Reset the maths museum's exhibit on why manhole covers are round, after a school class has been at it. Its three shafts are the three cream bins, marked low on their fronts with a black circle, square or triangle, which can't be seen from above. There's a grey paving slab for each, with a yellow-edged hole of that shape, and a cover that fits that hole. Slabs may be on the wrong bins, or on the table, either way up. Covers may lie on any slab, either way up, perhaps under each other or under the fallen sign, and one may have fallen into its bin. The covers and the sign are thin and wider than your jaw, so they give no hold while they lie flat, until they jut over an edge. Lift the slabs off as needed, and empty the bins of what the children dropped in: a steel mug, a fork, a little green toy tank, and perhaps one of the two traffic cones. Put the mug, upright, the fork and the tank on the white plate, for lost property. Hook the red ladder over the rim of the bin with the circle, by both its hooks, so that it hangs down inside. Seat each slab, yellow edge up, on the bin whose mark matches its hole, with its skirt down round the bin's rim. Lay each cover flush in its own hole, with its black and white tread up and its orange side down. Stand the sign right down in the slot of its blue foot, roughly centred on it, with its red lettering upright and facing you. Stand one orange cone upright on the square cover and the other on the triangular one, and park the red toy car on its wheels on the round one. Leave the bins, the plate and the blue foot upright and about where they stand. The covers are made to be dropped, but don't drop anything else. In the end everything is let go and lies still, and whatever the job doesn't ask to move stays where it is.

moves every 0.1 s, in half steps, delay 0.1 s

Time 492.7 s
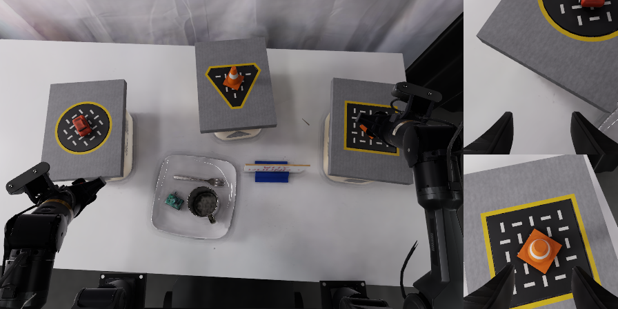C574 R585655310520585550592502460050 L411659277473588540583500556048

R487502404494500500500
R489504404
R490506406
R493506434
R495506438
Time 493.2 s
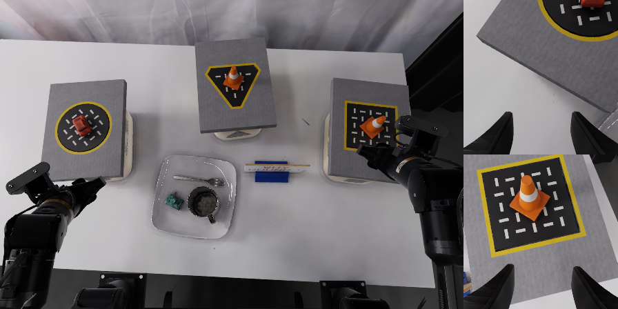C574 R583654292519585548592502460050 L411659277473588540583500556048

R497506438
R497508436
R497508442
R498508456
R500506464
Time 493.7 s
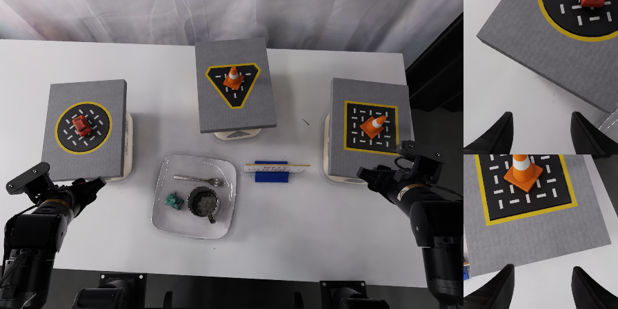C574 R581654281519585549592502460050 L411659277473588540583500556048

R501506470
R501508472
R501508474
R501508474
R501508476
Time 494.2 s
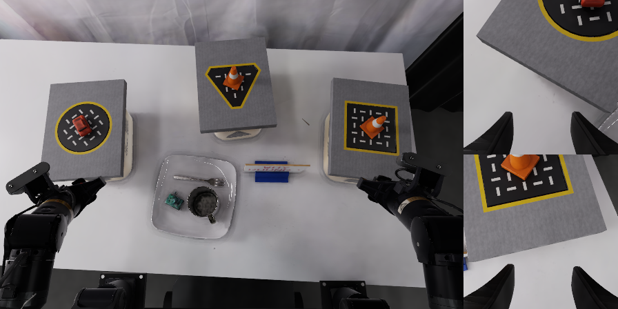C574 R581654277519585549592502460050 L411659277473588540583500556048

R501508476
R501506482
R501506488
R504506492
R504506492
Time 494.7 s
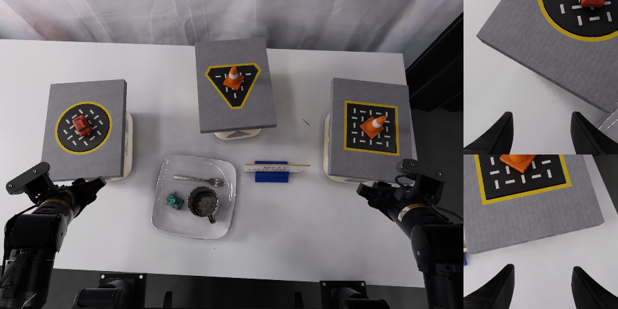C574 R581654275519585549592502460050 L411659277473588540583500556048

R504506492
R504506494
R504506494
R502504496
hold
hold
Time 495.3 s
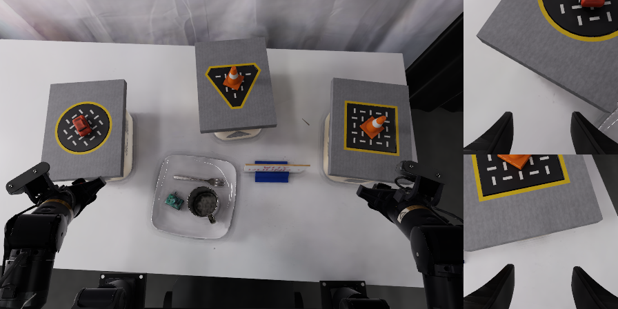C574 R581655274520586548592501460050 L411659277473588540583500556048

hold
hold
hold
hold
hold
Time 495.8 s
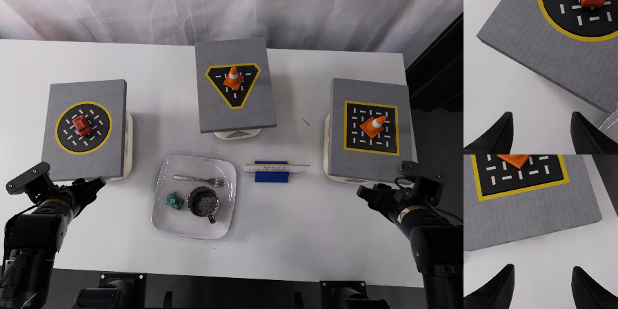C574 R581655274520586548592501460050 L411659277472588540583500556048

hold
hold
hold
hold
hold
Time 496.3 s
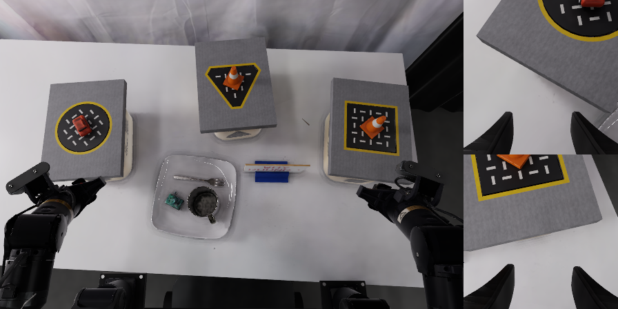C574 R581655274520586548592501460050 L411659277472588540583500556048

hold
hold
hold
hold
hold
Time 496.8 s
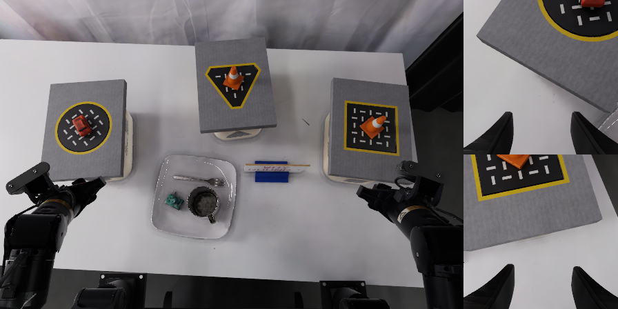C574 R581655274520586548592501460050 L411659277472588540583500556048

done
